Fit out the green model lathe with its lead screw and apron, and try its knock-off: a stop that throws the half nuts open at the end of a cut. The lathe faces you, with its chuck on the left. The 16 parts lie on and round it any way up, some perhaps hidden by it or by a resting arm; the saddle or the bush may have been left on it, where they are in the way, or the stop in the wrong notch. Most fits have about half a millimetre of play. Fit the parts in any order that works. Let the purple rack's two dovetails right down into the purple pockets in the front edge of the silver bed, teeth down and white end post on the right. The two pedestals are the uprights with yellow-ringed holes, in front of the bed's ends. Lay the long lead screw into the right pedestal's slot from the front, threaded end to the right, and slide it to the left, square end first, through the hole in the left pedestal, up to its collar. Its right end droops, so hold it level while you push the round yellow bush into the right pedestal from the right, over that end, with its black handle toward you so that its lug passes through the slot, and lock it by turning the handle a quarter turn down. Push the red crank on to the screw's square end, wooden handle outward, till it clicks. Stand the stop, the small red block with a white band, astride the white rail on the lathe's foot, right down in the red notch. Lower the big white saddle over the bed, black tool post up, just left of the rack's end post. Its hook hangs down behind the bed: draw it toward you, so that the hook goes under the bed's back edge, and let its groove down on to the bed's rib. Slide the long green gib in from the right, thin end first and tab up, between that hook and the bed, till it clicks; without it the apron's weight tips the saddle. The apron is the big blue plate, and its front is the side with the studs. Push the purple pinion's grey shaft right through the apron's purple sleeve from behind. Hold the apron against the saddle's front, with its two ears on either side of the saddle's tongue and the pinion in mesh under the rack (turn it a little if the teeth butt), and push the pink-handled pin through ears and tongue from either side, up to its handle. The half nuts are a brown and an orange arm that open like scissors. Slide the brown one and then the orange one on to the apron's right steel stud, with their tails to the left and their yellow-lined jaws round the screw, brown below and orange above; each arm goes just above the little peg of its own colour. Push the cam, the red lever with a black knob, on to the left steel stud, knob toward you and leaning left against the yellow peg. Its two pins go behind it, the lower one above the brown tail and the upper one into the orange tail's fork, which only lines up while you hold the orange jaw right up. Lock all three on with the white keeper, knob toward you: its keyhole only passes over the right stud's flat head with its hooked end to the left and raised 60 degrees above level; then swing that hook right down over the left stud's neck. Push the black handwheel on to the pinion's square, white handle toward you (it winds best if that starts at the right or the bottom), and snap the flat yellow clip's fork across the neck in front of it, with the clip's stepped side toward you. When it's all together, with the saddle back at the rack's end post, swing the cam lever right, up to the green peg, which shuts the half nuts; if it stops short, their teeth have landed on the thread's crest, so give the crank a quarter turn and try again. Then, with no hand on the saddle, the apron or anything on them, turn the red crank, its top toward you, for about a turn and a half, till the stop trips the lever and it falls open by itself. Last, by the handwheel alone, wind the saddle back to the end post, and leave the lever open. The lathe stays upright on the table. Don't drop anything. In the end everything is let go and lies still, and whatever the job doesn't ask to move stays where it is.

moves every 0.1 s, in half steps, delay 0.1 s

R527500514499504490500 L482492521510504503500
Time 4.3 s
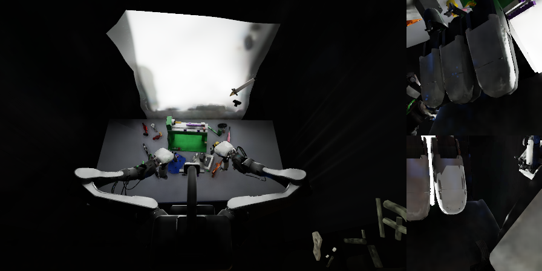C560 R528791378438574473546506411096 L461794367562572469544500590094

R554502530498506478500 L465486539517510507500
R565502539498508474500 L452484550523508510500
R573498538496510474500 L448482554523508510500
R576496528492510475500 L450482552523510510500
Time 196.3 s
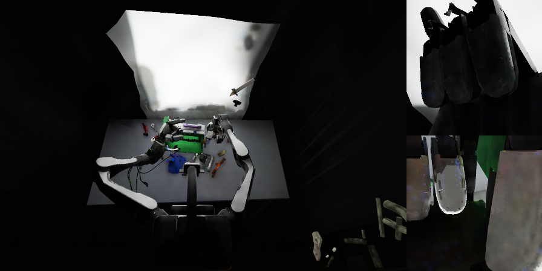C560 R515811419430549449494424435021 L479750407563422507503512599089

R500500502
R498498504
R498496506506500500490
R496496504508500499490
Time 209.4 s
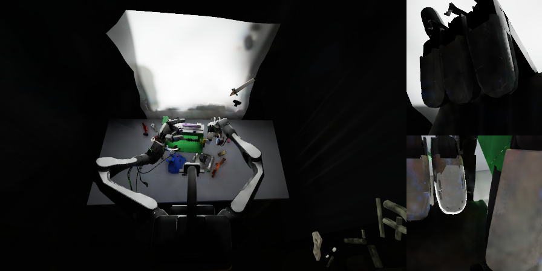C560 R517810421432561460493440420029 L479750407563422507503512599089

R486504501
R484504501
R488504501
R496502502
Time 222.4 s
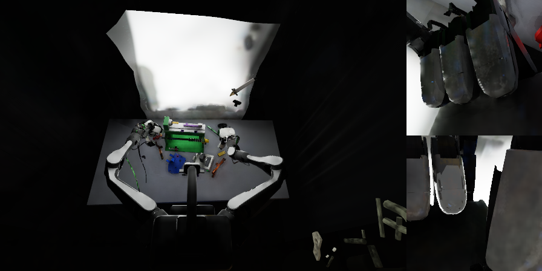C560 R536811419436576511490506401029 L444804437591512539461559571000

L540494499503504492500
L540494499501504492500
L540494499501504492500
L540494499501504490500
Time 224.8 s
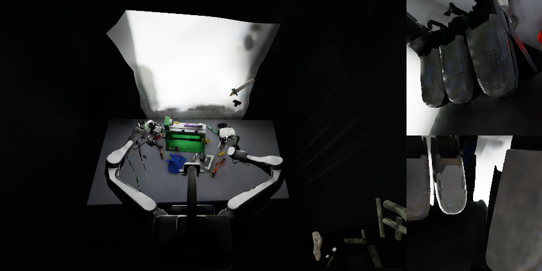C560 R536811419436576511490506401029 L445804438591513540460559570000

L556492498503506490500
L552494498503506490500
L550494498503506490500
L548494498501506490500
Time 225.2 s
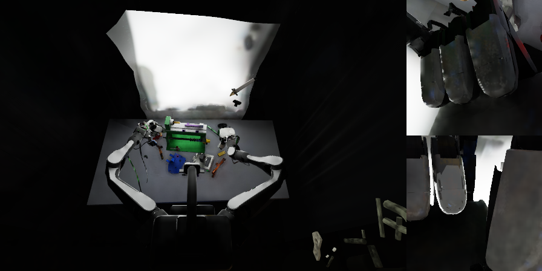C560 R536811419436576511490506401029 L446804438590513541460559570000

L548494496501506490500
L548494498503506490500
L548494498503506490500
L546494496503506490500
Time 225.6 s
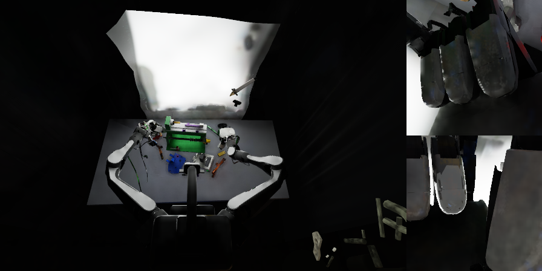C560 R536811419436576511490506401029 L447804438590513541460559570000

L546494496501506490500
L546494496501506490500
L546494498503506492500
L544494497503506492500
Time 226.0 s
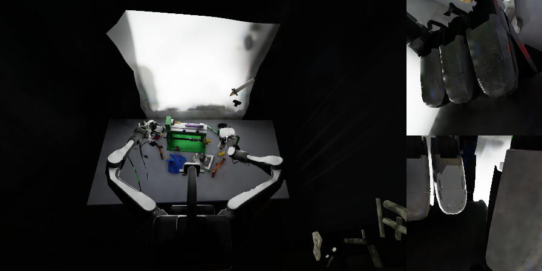C560 R536811419436576511490506401029 L447803438591512541460559571000

L544494497501506492500
L542494497501506492500
L542494497503506490500
L542494497503504490500
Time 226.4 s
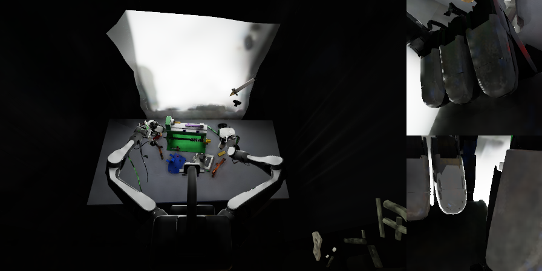C560 R536811419436576511490506401029 L447803438591513540461559571000

L542494497501504490500
L542494497501506492500
L540494497503506492500
L540494497503504492500
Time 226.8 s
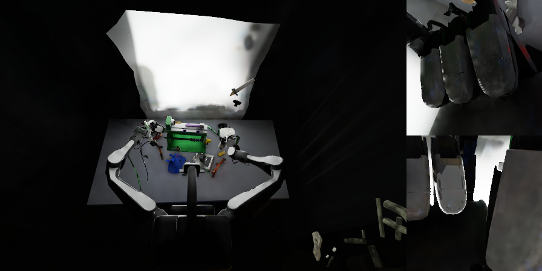C560 R536811419436576511490506401030 L448803438591512540461559571000

L540494497503504492500
L540494497501506492500
L536494499501506492500
L534494499501504492500
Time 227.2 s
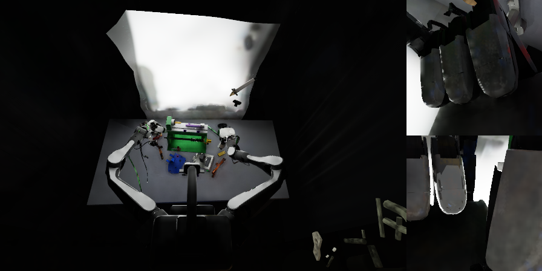C560 R536811419436576511490506401030 L449803438591512539462559571000

L530496500502502494500
L528496500502502494500
L528494498502504494500
L526496498502504494500
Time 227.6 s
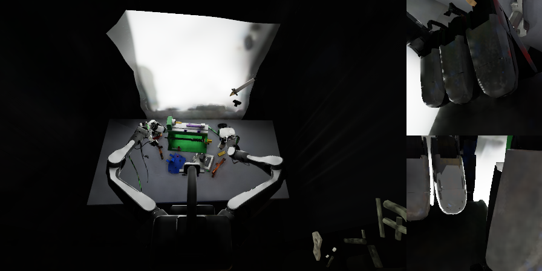C560 R536811419436576511490506401030 L449803438591511539462559571000

L526496498500502494500
L526496500500502494500
L526496500500502494500
L526496500502502494500
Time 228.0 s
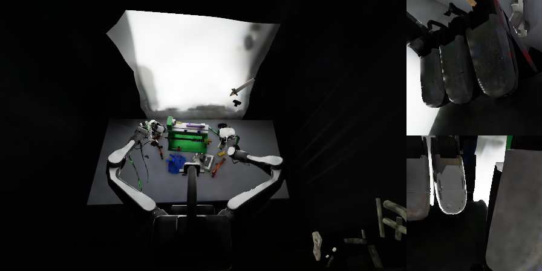C560 R536811419436576511490506401030 L449803438591511539462559571000

L526496498502502494500
L526496498500504494500
L524496498500504496500
L522496500
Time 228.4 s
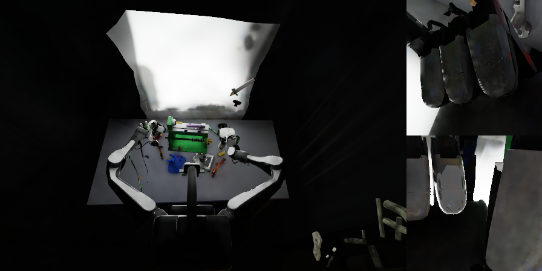C560 R536811419436576511490506401030 L450803438592510539463560571000

L520496500
L518496499
L518496499
L518496499
L496496502502500498500
L472498504
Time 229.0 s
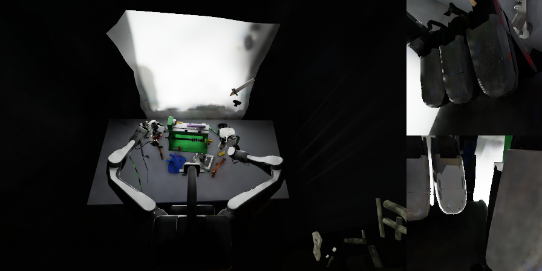C560 R536811419436576511490506401030 L450803438592510538463559572000

L450496494
L429496486500494502500
L425496488498496520514
L420494494499500540506
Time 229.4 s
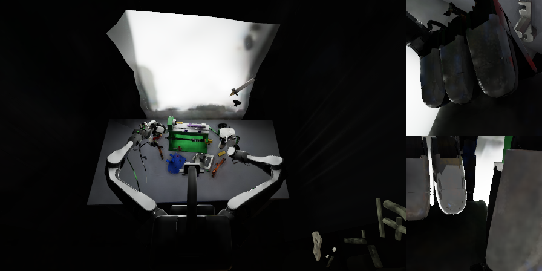C560 R536811419436576511490506401030 L450802435593508536467560573000

L424490500500502546507
L428490502500502546508
L432496501498502546513
L436500503500500546512
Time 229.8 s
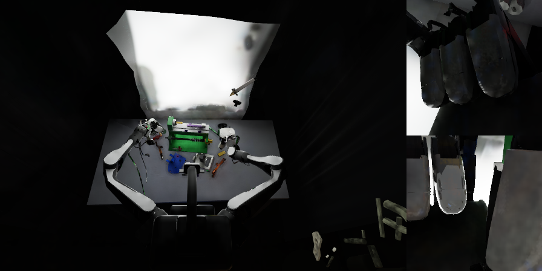C560 R536811419436576511490506401030 L445801435590532529458549577004

L434504503500498546518
L434506501500500546515
L434508501500500546519
L434512503500500546515
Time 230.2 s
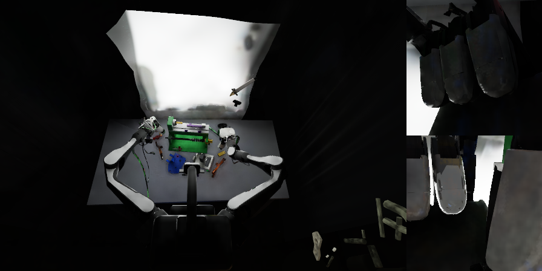C560 R536811419436576511490506401030 L442802435580555524452536580018

L432516501500500548518
L434518501500498548515
L432520503500498546511
L429522505500498546508
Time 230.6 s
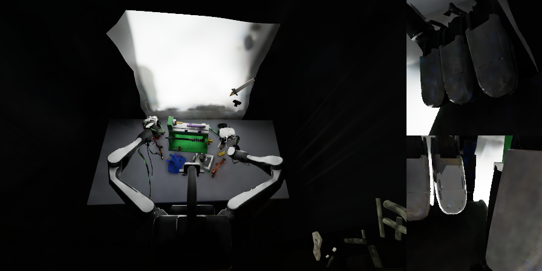C560 R536811419436576511490506401030 L440805435564574520449522583031

L428524502502498546506
L430522503503496542505
L434516503501494534505
L435510505502494528500
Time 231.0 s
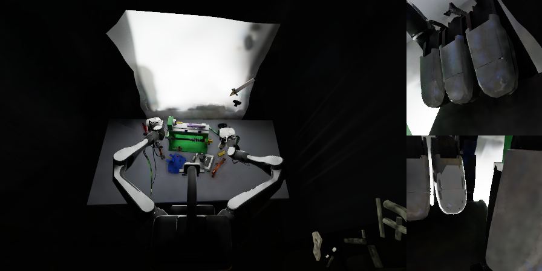C560 R536811419436576511490506401030 L438810434548586517450511586033

L435508505504494524500
L431508505504492524500
L430510501502492526500
L428514498502492526500
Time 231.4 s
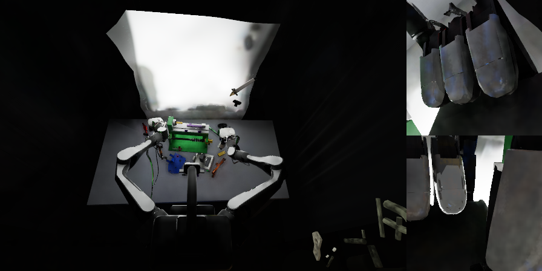C560 R536811419436576511490506401030 L437811436539590518452504588033

L430512495500490520500
L434508493499488514500
L436498499501488512500
L438494503503490512500
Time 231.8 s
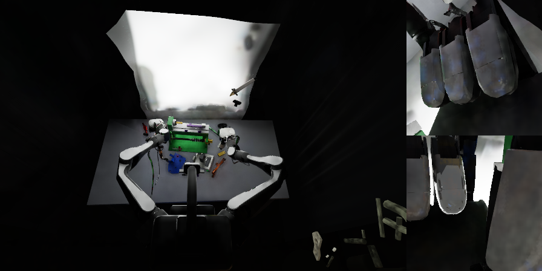C560 R536811419436576511490506401030 L436814435535592516452503588033

L438494503503490510500
L438492503503490510500
L448494500501490508500
L468494501502494506500
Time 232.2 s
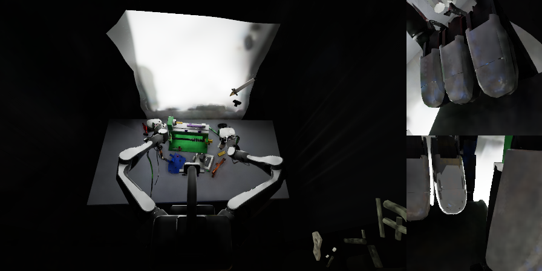C560 R536811419436576511490506401030 L430814434531593518449501586033

L488494505
L500496504
L502498502
hold
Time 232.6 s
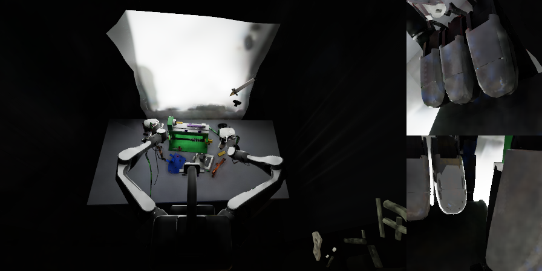C560 R536811419436576511490506401030 L428813434530594519447500585033

hold
hold
L506518502
L508532505
L510538503500502498500
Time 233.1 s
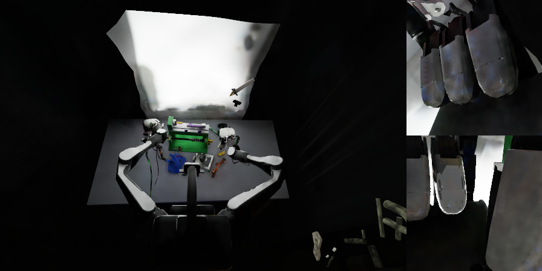C560 R536811419436576511490506401030 L428816435530594519447499585033

L508532503
L504526502
L502520502
L502518502
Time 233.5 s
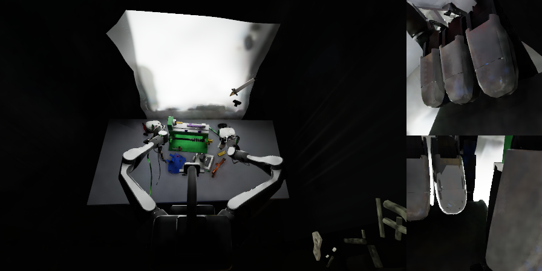C560 R536811419436576511490506401030 L430821436531593519448500585033

L502518502
L502518500
L502516500
L500512500
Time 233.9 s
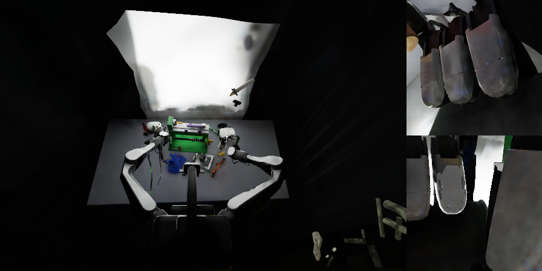C560 R536811419436576511490506401030 L430824436531593519448499585033

L500506500
L500504498
L500504498
L500504498
L500504498
L500504498
L500504498
L500504498
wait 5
L500502498498500500464
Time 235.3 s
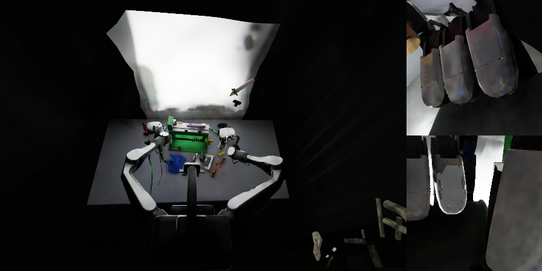C560 R536811419436576511490506401030 L430824436530593520448499586033

L500502498498500500464
L500502498500500500479
hold
L500496502
